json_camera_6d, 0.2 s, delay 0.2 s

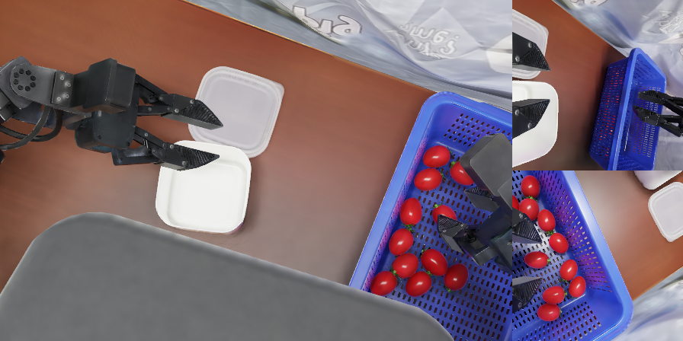R 254 51 982, -23 -10 97, 76 -64 11, 41. L -59 -37 970, 80 20 57, -11 98 -18, 34. Camera 1081, 0 -16 -99
{"right": {"position": [0.254, 0.051, 0.982], "rotation": [-0.614, -0.757, -0.223, 0.757, -0.645, 0.108], "gripper": 0.041}, "left": {"position": [-0.059, -0.037, 0.970], "rotation": [0.589, -0.082, -0.804, -0.112, 0.977, -0.182], "gripper": 0.034}}

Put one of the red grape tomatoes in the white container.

{"right": {"position": [0.252, 0.052, 0.990], "rotation": [-0.652, -0.722, -0.231, 0.719, -0.686, 0.115], "gripper": 0.040}, "left": {"position": [-0.057, -0.037, 0.974], "rotation": [0.586, -0.076, -0.806, -0.120, 0.976, -0.180], "gripper": 0.034}}
